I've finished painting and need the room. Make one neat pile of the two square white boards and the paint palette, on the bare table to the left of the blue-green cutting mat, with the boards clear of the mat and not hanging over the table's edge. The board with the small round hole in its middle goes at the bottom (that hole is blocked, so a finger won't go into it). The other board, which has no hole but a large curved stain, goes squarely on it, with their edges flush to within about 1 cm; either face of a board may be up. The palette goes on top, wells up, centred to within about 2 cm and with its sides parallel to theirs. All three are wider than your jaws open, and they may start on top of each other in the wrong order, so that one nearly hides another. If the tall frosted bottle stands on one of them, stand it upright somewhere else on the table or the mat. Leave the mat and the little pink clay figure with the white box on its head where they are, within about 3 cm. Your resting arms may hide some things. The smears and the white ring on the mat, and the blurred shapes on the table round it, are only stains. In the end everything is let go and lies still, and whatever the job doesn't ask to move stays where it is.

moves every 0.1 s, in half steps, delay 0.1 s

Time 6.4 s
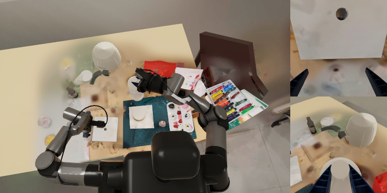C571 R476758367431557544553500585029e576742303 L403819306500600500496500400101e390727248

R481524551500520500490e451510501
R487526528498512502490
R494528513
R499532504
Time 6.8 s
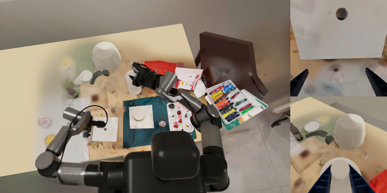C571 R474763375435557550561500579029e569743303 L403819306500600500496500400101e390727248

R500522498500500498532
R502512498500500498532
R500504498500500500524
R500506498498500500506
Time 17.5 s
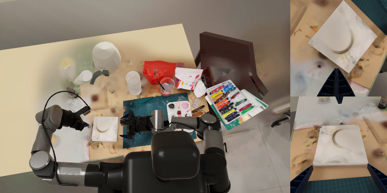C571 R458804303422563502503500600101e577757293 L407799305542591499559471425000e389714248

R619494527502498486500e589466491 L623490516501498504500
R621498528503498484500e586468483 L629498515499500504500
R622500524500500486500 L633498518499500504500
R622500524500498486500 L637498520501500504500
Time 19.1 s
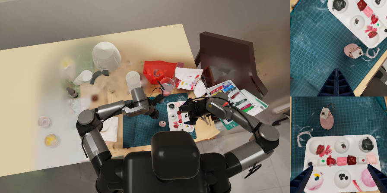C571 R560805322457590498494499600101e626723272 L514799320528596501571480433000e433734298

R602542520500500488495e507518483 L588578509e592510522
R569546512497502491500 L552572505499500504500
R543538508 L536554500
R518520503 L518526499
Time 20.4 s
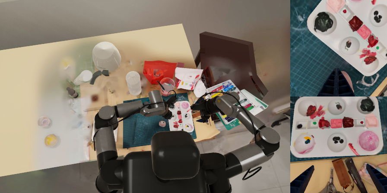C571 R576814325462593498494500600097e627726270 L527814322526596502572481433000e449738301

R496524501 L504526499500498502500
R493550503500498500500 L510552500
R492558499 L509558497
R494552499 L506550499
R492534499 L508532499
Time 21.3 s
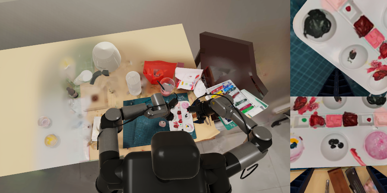C571 R573826325462593497493500600097e624733272 L531826322526597502573482434000e455744300

R484498499 L516496501
R478496500 L521490498
R472494499 L527486497
R472470499 L525464496
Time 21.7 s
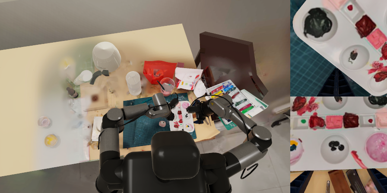C571 R573827325465594497494500600097e624732273 L531827322523597502574484435000e456743300

R474446499 L523440496501500494500
R475426502501496506500 L522424500501500492500
R475422504503498507500 L522422502501502492500
R475422504503498507500e509476494 L520420502501502492500e493448517
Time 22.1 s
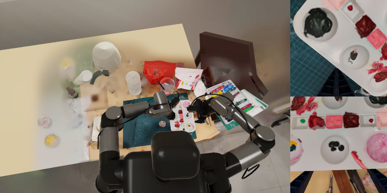C571 R573818325465594497494501600097e625729272 L531817322522597501574484435000e456739302

R475422502501498506500e507480495 L520420500501500492500e495442517
R475434502501498506500 L520432502503502494500
R476444500501498506500 L520444500501502494500
R476464500501498506500 L520464500501500494500
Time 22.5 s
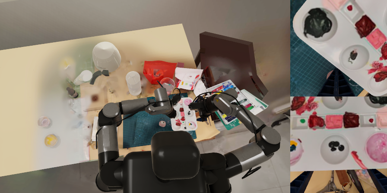C571 R573805325466594497494501600097e627724271 L532804322522597501574484435000e455730304

R475480502501498506500 L520480500501500492500
R474488499501498506500 L519488497501502492500
R474490499501498506500 L518488499501502494500
R476490500501498506500 L520490500501502494500
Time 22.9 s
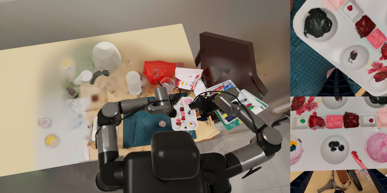C571 R573804325466594497493501600097e627722271 L531803322523597502574484435000e454729304

R476490500501498506500 L520490500501502494500
R476490500501498506500 L520490500501502494500
R476490500501498506500 L521488498501500494500
R476490500501498506500 L521488498501500494500
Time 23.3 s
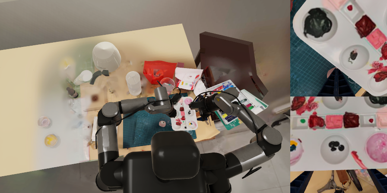C571 R573804325466594497494501600097e627722271 L531803322523597502574484435000e454729304

R476490500501498506500 L521488498501502492500
R476490500501498506500 L520490500501502492500
R476490500501498506500 L520490500501502494500
R476490500501498506500 L520490500501502494500
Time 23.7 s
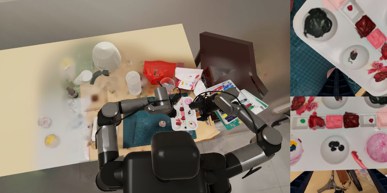C571 R573804325466594497494501600097e627722271 L531803322523597502574484435000e454729304

R476490500501498506500 L521488498501502494500
R476490500501498506500 L521488498501502494500
R452490496500500510500 L496490497501502494500
R428490493500500514500 L472490495501502492500
R398490490501500518500 L443492492499502494500
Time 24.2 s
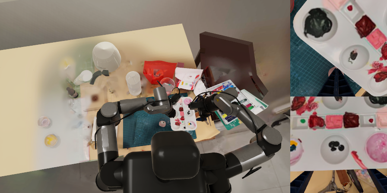C571 R569803324463593497495501600097e627724272 L527803322523597502574484434000e449728304

R384490488500500520500 L428492491499504494500e415480487
R374488488502498521500 L419492490499504494500e408478480
R370488487502498523500 L412492491501502494500
R369488485500500522500 L413494489501502494500
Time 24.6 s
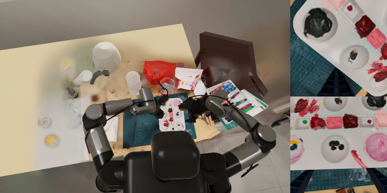C571 R549804322453588498496501600097e623730275 L507803320523597501572484433000e432726299

R373488484500500522500 L415494489501504492500
R371486485502500523500e464558522 L413494489499502494500
R371486483502500523500e458562521 L413494489499502494500
R371486481500500524500 L413496489499502494500
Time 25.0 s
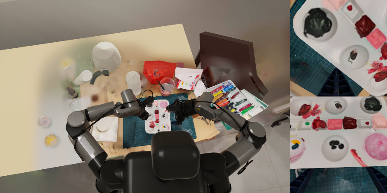C571 R527804319444583499498501600097e617739280 L485803318523597501570484431000e414723290

R373486482500500524500 L413498489501502494500
R374492480500500522500 L415500487501502494500
R374494480502500521500 L415504485
R376496478502500521500 L416508483
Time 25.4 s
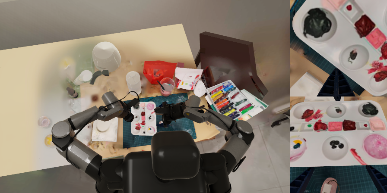C571 R508805317436577499500501600097e608748283 L466804316523597500569484430000e403719279

R376496476500500520500e430562504 L416512481499502494500
R377500474500500520500e425562499 L416514481e466492441
R377502472498502520500 L418516481e471492444
R379504472498502520500 L420518482499500494500
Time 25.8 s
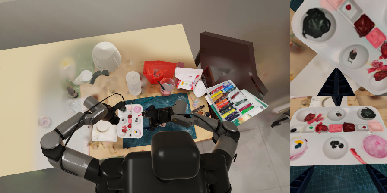C571 R484809313428569501501500600097e594760283 L442808313523597500568484428000e394715265

R379502472500502520500 L418518481
R379502472500502520500 L418518481
R379502470498500520500 L418518479499500496500
R381502471498500520500 L422520480
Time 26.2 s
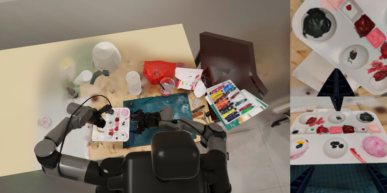C571 R463813308422562502503500600097e579768281 L421813309523597499566484427000e391712257

R385502473501502518500e417530475 L426520483
R407506477501502516500e432520480 L448524485
R426508481500500514500 L468528488499500494500
R457510488499500508500 L499528494499500494500
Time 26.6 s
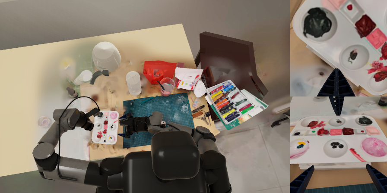C571 R447818305417556504504500600097e567772278 L405817306523597500566484426000e390712254

R475506492499500506500 L517528497499498494500
R488500498501498506500 L516516501499502494500
R494498497501498506500e506492513 L507506497499502494500
R502496500 L502500500
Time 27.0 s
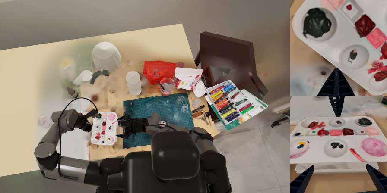C571 R445821304416554503504500600097e565772278 L404821306524597499566483426000e390715255

R508500501 L498500502e499512496
R512496500 L489498502e499512496
R518496501 L484496501
R514498500 L490496500
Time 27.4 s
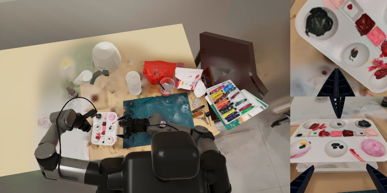C571 R447820304415553503503499600097e567771279 L403821306526597499565482426000e390716254

R508502501
hold
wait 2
R508482501 L494470501500500500514
R512462500 L487442502500500500506
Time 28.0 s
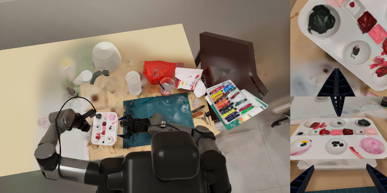C571 R448819304416553503503500600097e569771280 L402819305526596499565481427003e390715254

R520448502 L475434506500500500518
R530444501 L473442505500500500514
R542442501 L469452505502498502530
R549438501 L471460505502500502521
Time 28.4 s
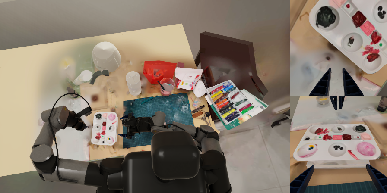C571 R454808304415553503503500600097e576769281 L397807306526597499565481427029e390710252

R555442500 L473464503500500500532
R557446500 L473466505502500500522
R553456499500500500504 L470466507502498500533
R545462500 L471468505500498500523
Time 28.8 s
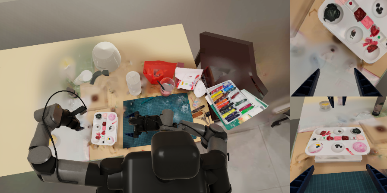C571 R465797303415553503503500600097e586766281 L391801306526597499565481427070e390707251

R535470500 L475468506502500500530
R528476501 L477470504502500500520
R516486501 L485482503500500500511
R506496501 L493492503
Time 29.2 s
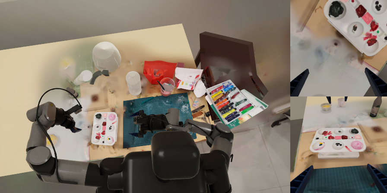C571 R470793303415553503503500600100e591764281 L387796306526596499565481427100e390706251

hold
hold
hold
hold
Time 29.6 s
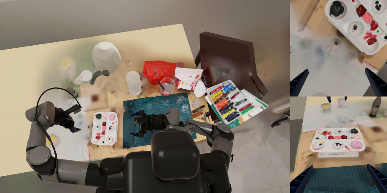C571 R470793303415553503503500600100e592763281 L387796306526596499565481427100e390706252

hold
hold
hold
hold
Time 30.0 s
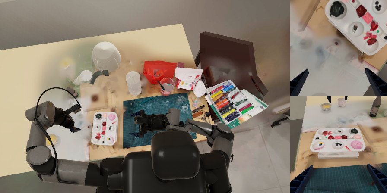C571 R470793303415553503503500600100e592763281 L387796306526596499565481427100e390706252

hold
hold
hold
hold
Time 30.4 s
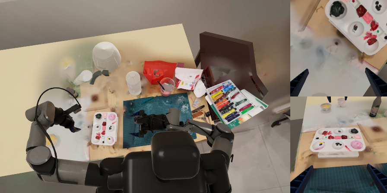C571 R470793303415553503503500600100e592763281 L387796306526596499565481427100e390706252

hold
hold
hold
hold
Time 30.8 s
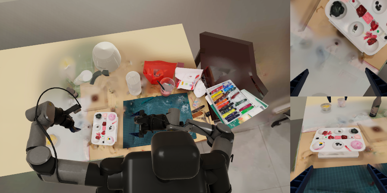C571 R470793303415553503503500600100e592763281 L387796306526596499565481427100e390706252

done
